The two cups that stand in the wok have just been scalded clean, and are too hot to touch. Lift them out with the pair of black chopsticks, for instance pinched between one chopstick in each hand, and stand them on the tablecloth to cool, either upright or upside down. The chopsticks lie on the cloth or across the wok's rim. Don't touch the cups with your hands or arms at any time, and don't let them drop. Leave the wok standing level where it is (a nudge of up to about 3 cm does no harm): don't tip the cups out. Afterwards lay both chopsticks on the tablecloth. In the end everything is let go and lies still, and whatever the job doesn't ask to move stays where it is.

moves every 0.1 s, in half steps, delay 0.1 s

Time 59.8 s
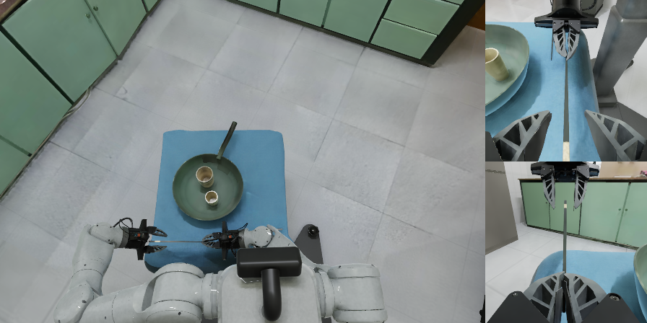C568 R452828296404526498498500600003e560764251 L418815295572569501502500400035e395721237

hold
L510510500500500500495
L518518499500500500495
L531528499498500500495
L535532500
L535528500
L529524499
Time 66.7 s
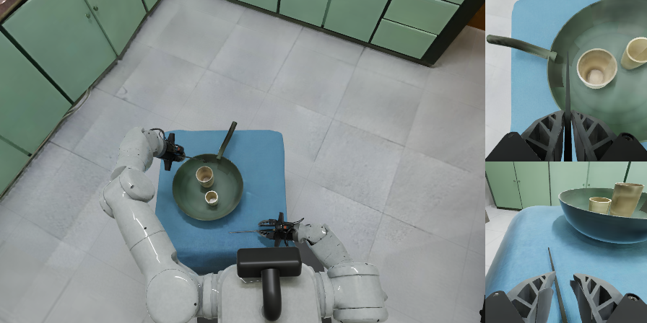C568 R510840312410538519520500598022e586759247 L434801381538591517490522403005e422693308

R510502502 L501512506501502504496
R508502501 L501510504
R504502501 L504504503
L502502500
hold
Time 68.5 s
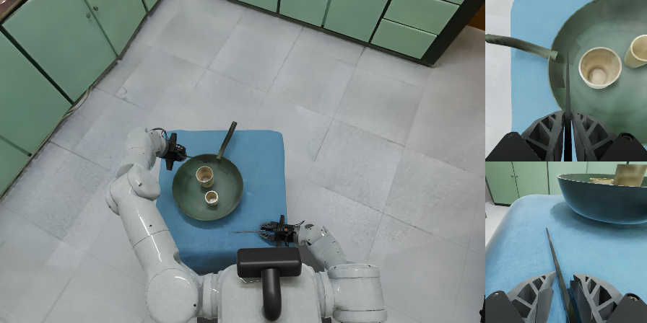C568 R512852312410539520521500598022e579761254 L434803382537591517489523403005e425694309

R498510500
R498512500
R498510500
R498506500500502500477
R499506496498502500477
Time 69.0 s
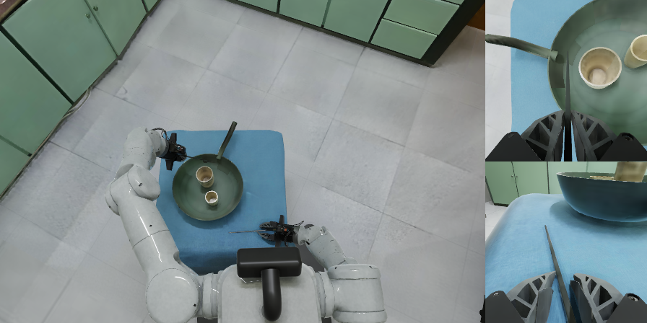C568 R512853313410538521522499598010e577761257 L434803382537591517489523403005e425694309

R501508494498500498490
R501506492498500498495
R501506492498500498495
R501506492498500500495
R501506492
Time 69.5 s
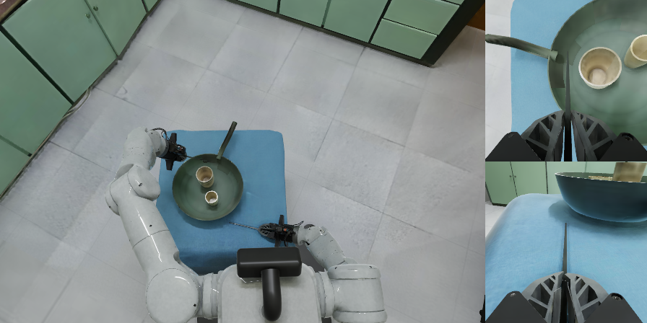C568 R512853313410538521522499597005e577761257 L434803382537591517489523403005e425694309

R501506492
R501506492
R501506492
R501506492
R501506492
R501506494
R501506494
R501506494
R501506494
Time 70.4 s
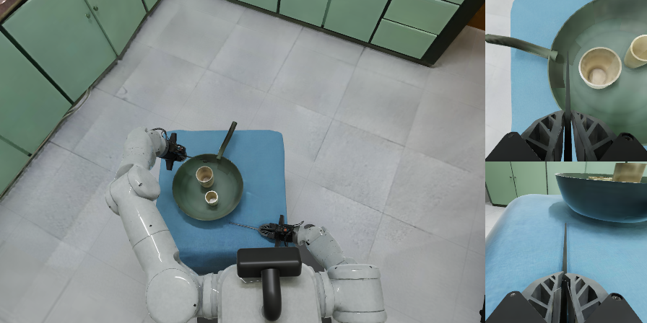C568 R512853313410538521522499597005e578761255 L434803382537591517489523403005e425694309

R501506494
R501506494
R501506494
R501484494
R501460494
R501434496500498498495
R498424498
R496420497502498498495
R497448495
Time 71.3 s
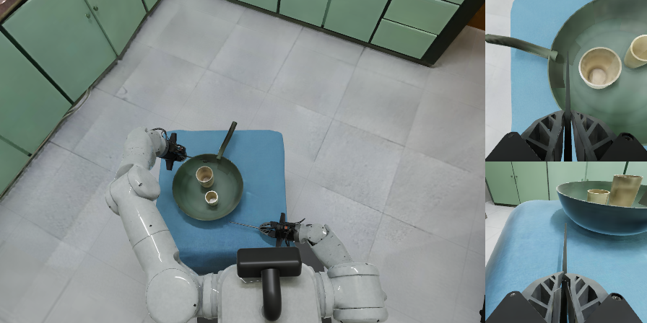C568 R512841312411541519521500598005e587758247 L434803382537591517489523403005e425694309

R491446505502498498495
R490434510501498494495 Le511496506
R485420516503496492495 Le513494506
R488446508 L494500499
R481454519501494494495 L496498499
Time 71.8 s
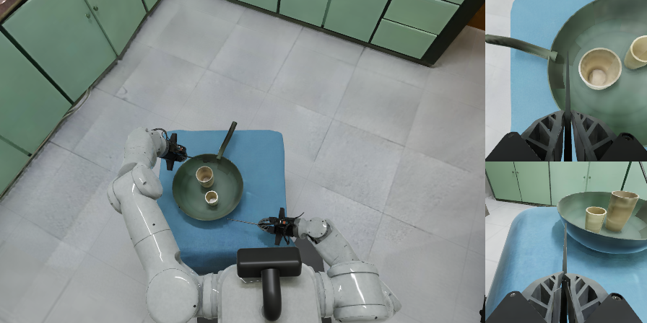C568 R510827314413546518520499598005e594755242 L434803381537591517489522403005e427694310

R470454531498494487495
R459436548504492487495
R468454531503494492495
R465464537504494490495
R458472544501492484495
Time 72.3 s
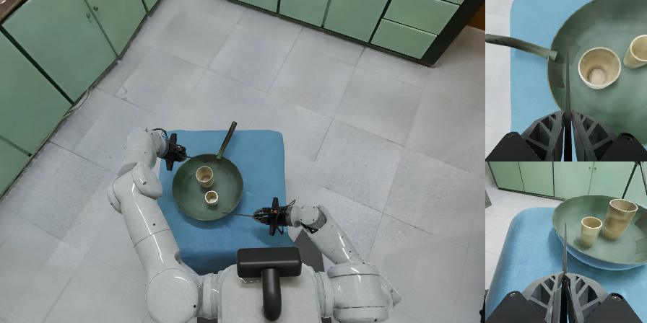C568 R505819320419558512514499599005e593755249 L434803382537591517489522403005e427694310

R444458557504490487495
R460468542504492490495
R463472540502492490495 Le511498506
R458476546501492484495 Le511498506
R446466558503490482496
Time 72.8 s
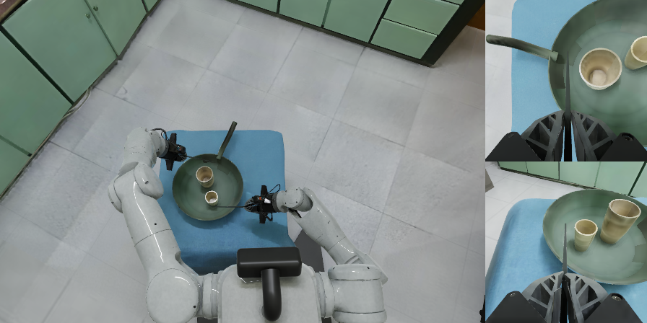C568 R495813331428569507507498600005e586757263 L434803382537591517489523403005e428693311

R461472540502494490496
R462472542502494490496 L502500502
R460478546501492484496
R446466558503490482496
R463474540502492488496
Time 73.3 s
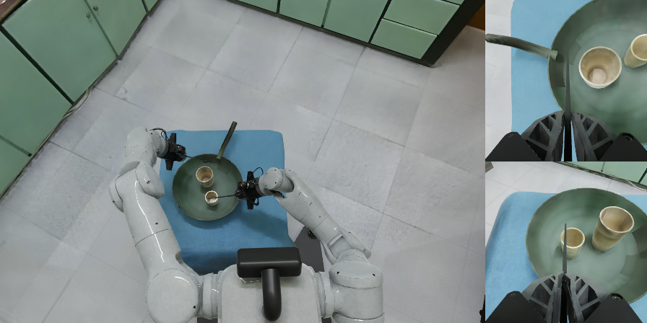C568 R486809341437577502501498600005e576755278 L434803382537591517489523403005e428693311

R465474541502492490496
R467480541500494486496
R460472542502494486496
R468478533502494490496
R475484528501494492496
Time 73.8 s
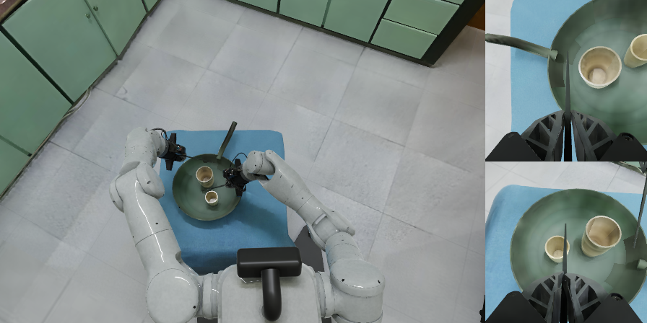C568 R478804350446584499496499600005e565748293 L434803382537591517489523403005e428693311

R485488516
R485488514503498496496
R486492512501498496496 Le509496506
R484490511501496496496 L498500500e511496506
R488490512 L492500499
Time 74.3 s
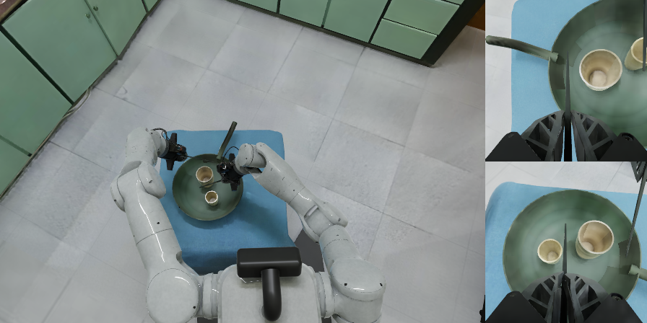C568 R474802354451587498494499600005e559743298 L435803382538591517489523403005e429693311

R488490510500498498496 L494498501
R488492510500498498496
R488492510503496496496
R490492509
R493492505
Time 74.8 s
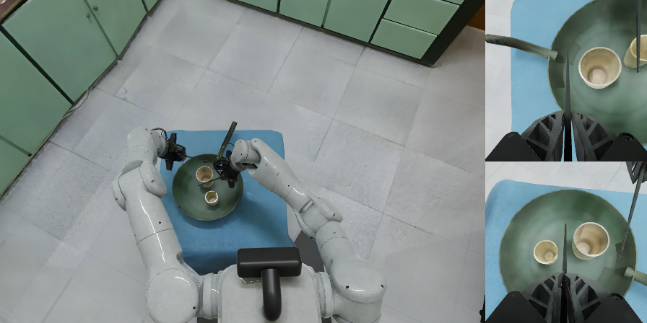C568 R472801357453588497492499600005e555740301 L434803382537591517489523403005e430693312

R496496501
R496496499
R496496499
R496496499
R496496499
R496496499
R496496499
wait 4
L492498497500498500496e494496497
L473490489498496502496e483488491
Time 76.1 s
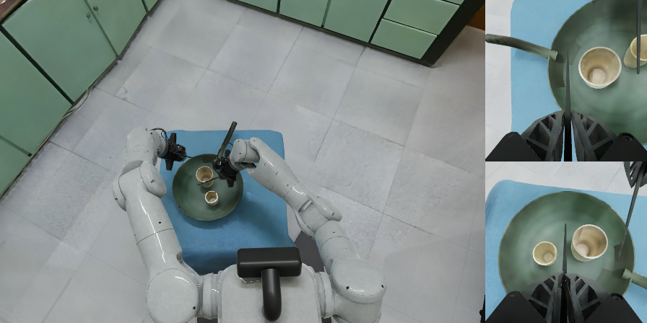C568 R472801357453588497491498600005e555740301 L434803382537591517489523403005e429692311

L445476476495496503496e469478482
L427464465495494503496e454468474
L413454453493492503496e440460461
L407448439492492501496e432458448
L408442432492494499496e426458435
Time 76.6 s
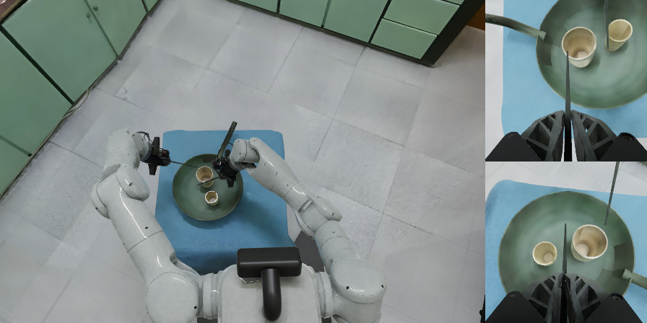C568 R472801357453588497491498600005e555740301 L416796372533594513492517402005e419686304

L416440419492494497496e422460420
L433442416495496495496e421464405
L450446412499500492496e423478394
L469450418502502490496e430494385
L485456424504504489496e437512380
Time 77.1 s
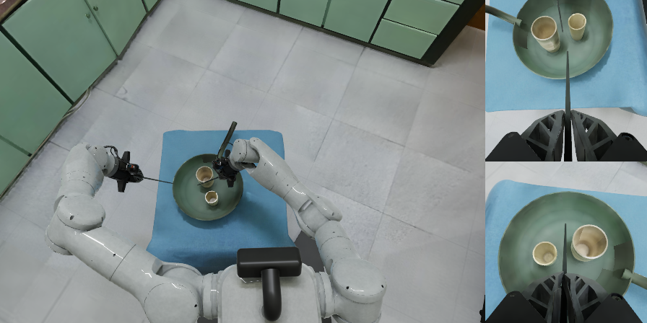C568 R472801357453588497491498600005e555740301 L396783349534594508494510401005e400679282

L502462441510508490496e449532382
L512468453514510492496e459550383
L523468470517512493496e471566394
L529470487523512496496e486580406
L532470503525512498496e497590422
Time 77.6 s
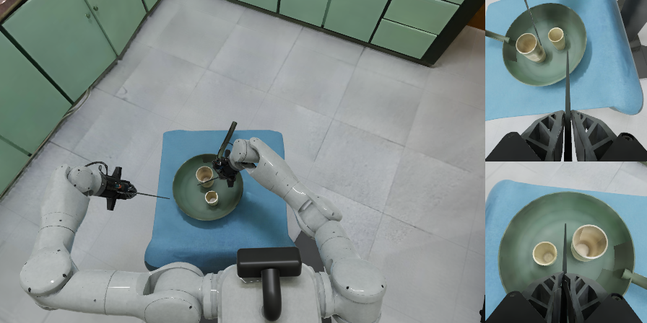C568 R472801357453588497491498600005e555740301 L396776334539591512486518403005e389690254

L529468511524508500496e506590440
L533468522526508502496e516598456
L529466529528506503496e521594469
L525466533526504504496e523582484
L519468530522500504496e524570492
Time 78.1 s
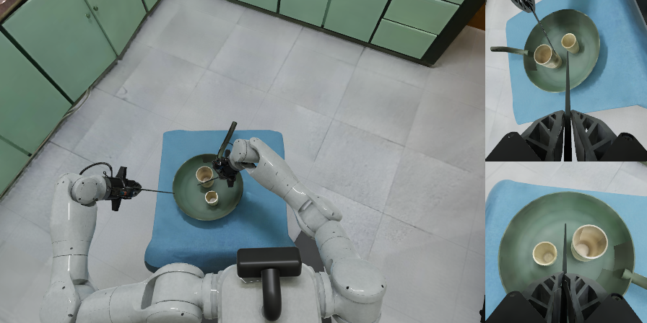C568 R472801357453588497491498600005e555740301 L402770337537589527479537410005e391712241

L516470525518500503496e523556498
L509476520514500502496e518540501
L506486513508500501496e512524502
L501494504e504510501
hold
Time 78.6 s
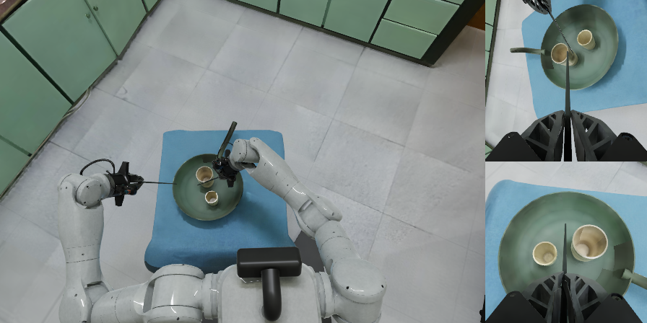C568 R472801357453588497491498600005e555740301 L405765341535586537477547414005e395723240

hold
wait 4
L508512512498498498496
L518522523496498497496
L526536537492498497496e476446532
L531542544490496496496e474440546
